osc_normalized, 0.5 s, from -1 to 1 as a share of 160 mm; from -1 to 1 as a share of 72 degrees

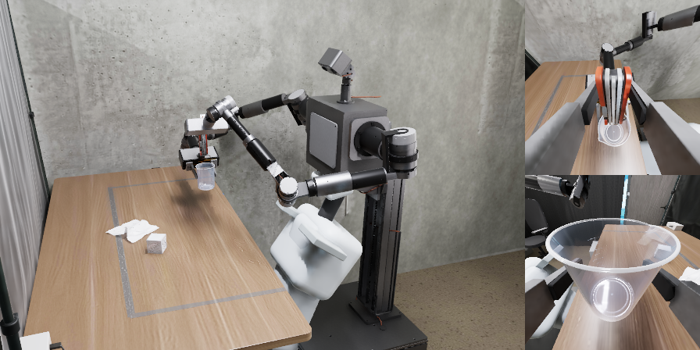R 525 -155 165, 0 95 -31, 100 0 0, 69. L 529 -160 334, -8 -88 -46, -100 9 0, 30. Camera 954 1675 845, -32 -88 -34, -94 34 0

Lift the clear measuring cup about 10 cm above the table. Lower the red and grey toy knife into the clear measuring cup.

[0.000, 0.000, 0.000, 0.000, 0.000, 0.000, -0.42, 0.003, 0.025, -0.553, 0.002, 0.000, 0.001, 0.55]
